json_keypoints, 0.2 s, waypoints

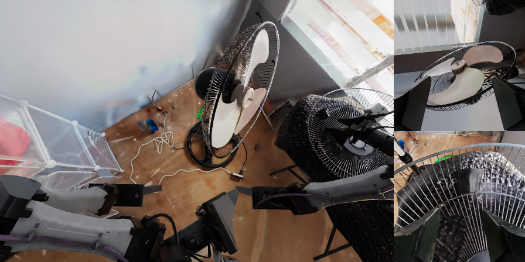R 275 -532 53, 72 54 -44, 60 -80 0, 59. L 18 -82 241, 47 -86 -18, -12 14 -98, 87. Camera 57 -9 726, 27 2 -96, 2 -100 -2
{"right": {"points": [189.5, -596.5, 106.4, 251.7, -500.2, 53.4, 299.1, -563.4, 53.1]}, "left": {"points": [-38.3, 21.2, 263.0, 11.8, -74.8, 188.5, 24.7, -90.0, 293.7]}}

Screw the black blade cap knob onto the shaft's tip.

{"right": {"points": [189.4, -599.0, 101.9, 253.3, -501.3, 53.3, 300.3, -565.5, 51.3]}, "left": {"points": [-39.3, 20.2, 263.6, 11.5, -75.0, 188.7, 25.1, -90.2, 293.7]}}
